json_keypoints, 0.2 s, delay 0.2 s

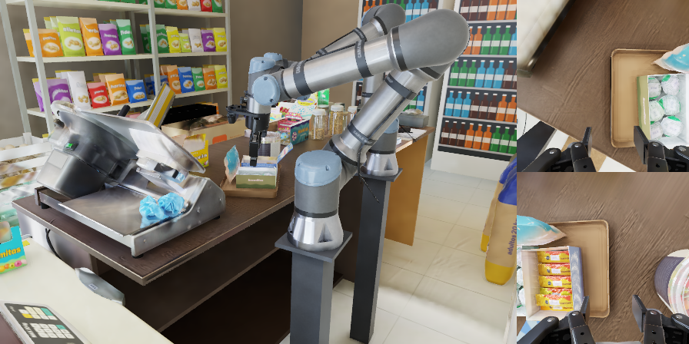R 431 -125 146, 3 17 -98, 42 -90 -14, 53. L 281 196 144, 15 -8 -99, 43 -89 14, 52. Camera -352 1223 508, 49 -81 -32, -86 -51 0
{"right": {"points": [427.3, -146.1, 264.5, 415.9, -92.5, 151.6, 446.5, -158.3, 141.1]}, "left": {"points": [263.0, 205.5, 262.2, 296.4, 163.5, 149.0, 265.6, 228.0, 139.0]}}

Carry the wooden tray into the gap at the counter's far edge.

{"right": {"points": [437.5, -136.5, 226.1, 429.5, -90.0, 112.1, 453.4, -141.5, 103.9]}, "left": {"points": [276.9, 203.0, 225.0, 307.1, 167.9, 110.7, 282.8, 218.7, 102.8]}}
